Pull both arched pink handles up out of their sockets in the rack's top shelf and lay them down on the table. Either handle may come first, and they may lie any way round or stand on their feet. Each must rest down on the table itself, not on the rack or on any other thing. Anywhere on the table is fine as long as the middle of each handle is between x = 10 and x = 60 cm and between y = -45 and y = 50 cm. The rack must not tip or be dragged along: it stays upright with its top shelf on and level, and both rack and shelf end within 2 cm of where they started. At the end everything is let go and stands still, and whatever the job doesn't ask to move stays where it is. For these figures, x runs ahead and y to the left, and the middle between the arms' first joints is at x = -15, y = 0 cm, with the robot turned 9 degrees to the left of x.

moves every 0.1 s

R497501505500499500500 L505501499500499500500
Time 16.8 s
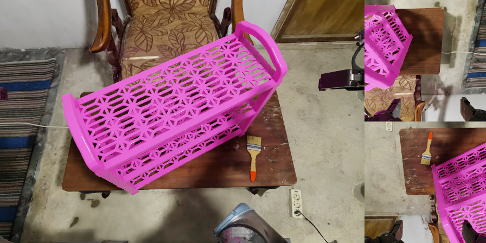C566 R581595311498587549400499499087 L401596306500588548400500499088

R495502511500497500500 L510502497500497500500
R492503516499496500500 L514503496499496500500
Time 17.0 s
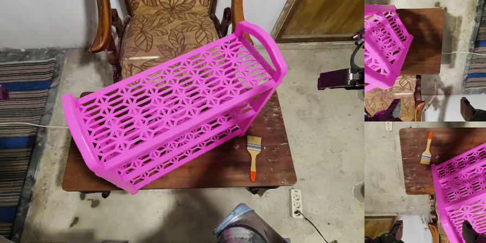C566 R580595312498587548400498499087 L402597306500588548400500498088

R491504519499495500500 L517504495499495500500
R490504521499495499500 L518504494499495500500
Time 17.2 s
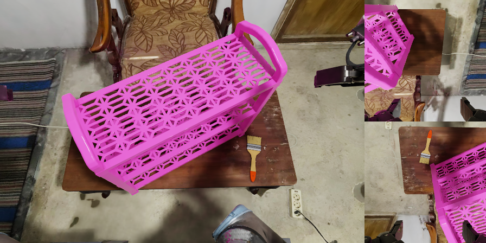C566 R579596314497588548400498497087 L403597306499588548400500497088

R489504521499495499500 L519504494499495500500
R489504522500495499500 L519504494500495500500
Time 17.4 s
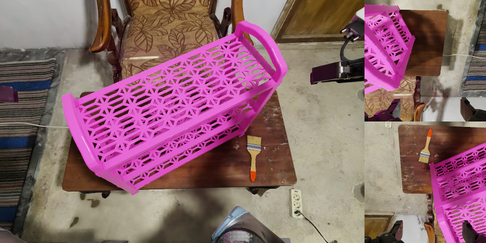C566 R578596316496588548400499495087 L405597305498588547400500495088

R491503518500496500500 L516503495500496500500
R491502518500495500500 L516503495500495500500
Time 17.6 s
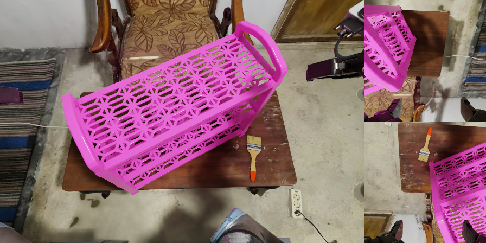C566 R577597319495588547400499493087 L408598304497588547400500492088

R491502518499494500500 L516503495499494500500
R490502519499493499500 L517503495499494500500
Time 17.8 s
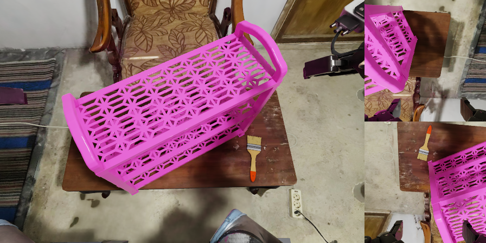C566 R576597322494588547400499490087 L410598303496588547400500490088

R490503521499493499500 L518503494499493500500
R489503522499492499500 L519502494499493500500
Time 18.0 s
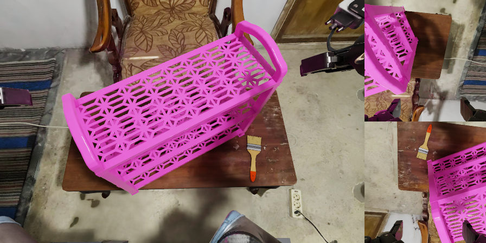C566 R574598324493588546401499487087 L412599303494589546401500487088

R489503522499492499500 L519502494499492499500
R489503522499492499500 L520502494499492499500
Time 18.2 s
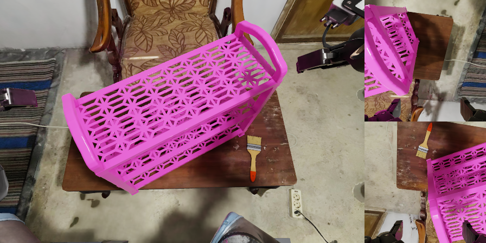C566 R573598327492589546401499484087 L415599302493589545401500484088

R491502518499494499500 L516501495500494499500
R491502518500494499500 L516501495500494500500
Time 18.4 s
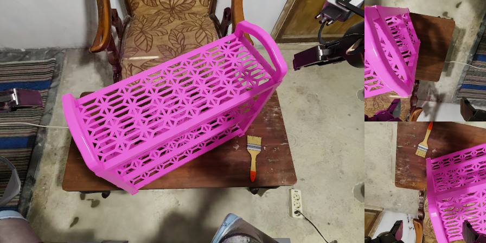C566 R572599329491589545402499481087 L417600301492589545402500481088

R491502518500493500500 L516501495500493500500
R490502519499493500500 L517501494499493500500
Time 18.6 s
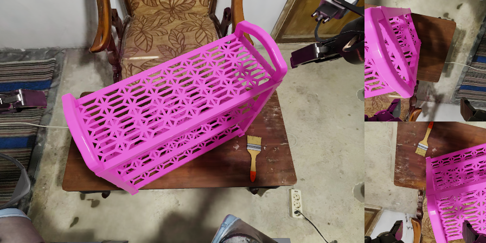C566 R571599331490589545402500479087 L419600300491589545402500479088

R490502521499492500500 L518501494499492500500
R489502522499492499500 L519501494499492500500
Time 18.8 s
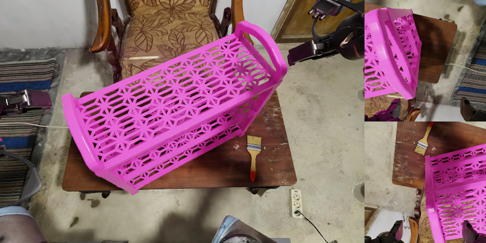C566 R570600333488589544403499476087 L421600300489589544403500475088

R489502522499491499500 L520501494499492500500
R489502522499491499500 L520501494499492500500
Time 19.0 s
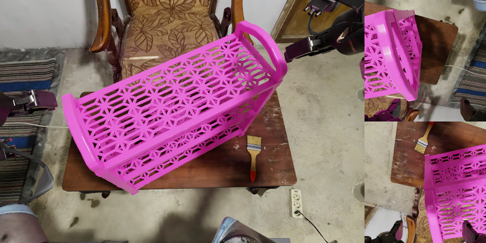C566 R569600336487589543404499472087 L423600299488589543404500472088

R489502522499492499500 L520502494499492500500
R489503522499492499500 L520502494499492500500
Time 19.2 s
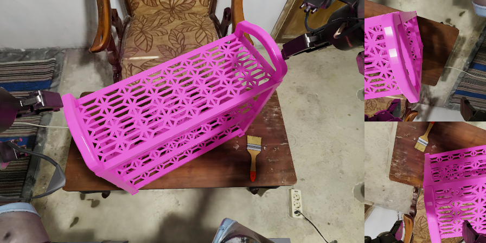C566 R567600339486590542405500469087 L425601298486590542405500469088

R489503522499492499500 L520502494499492500500
R489503523499492499500 L520502494499492499500
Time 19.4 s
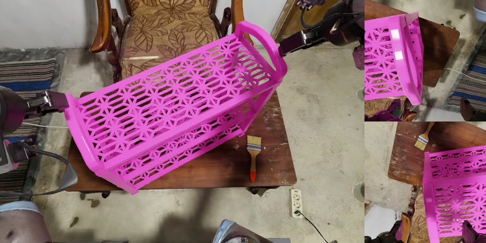C566 R566601341485590541406500466087 L428601297485590541406500466088

R489503522499492500500 L520502494499493499500
R489502522499493500500 L519502494499493499500
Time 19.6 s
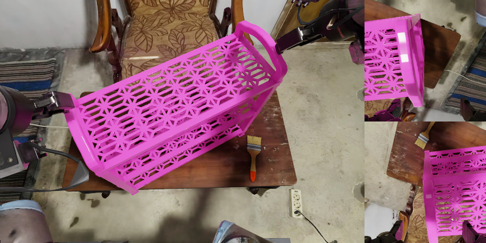C566 R565601343484590540407500463087 L429601297484590540407500463088

R490502521500493500500 L518502495499493500500
R491502518500494500500 L516501495499494500500
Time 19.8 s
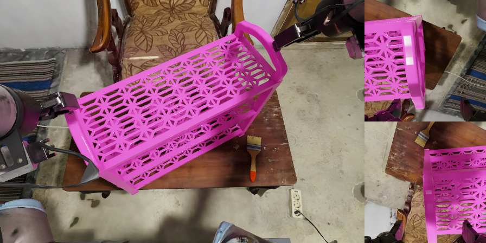C566 R564601346483590540408500461087 L432602296483590540408500461088

R491502516500495500500 L515502496500495500500
R492503515500496499500 L514502496500496500500
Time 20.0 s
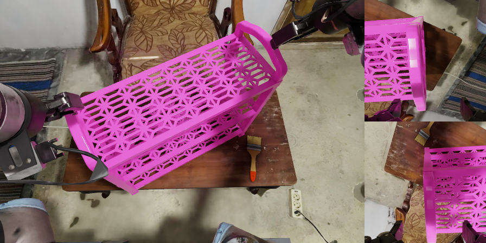C566 R563602348482590539409500458087 L434602295482590539409500458088

R493503514500496499500 L513502497500497500500
R493503513500497499500 L512502497500497500500
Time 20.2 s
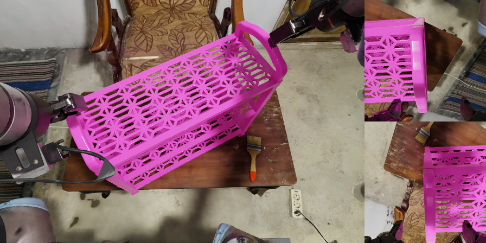C566 R562602350481590539410500457087 L436602295481590538410500457088

R494502512500497500500 L511502497
R495502511 L510502498500497500500
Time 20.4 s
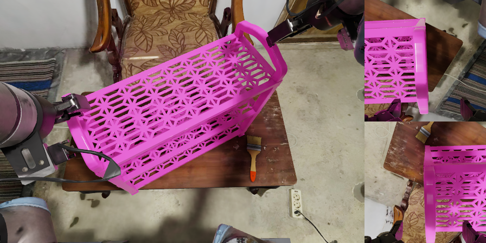C566 R561603351481590538410500456087 L437603294481590538410500456088

R495502510500498500500 L509502498
R496502509 L508501498
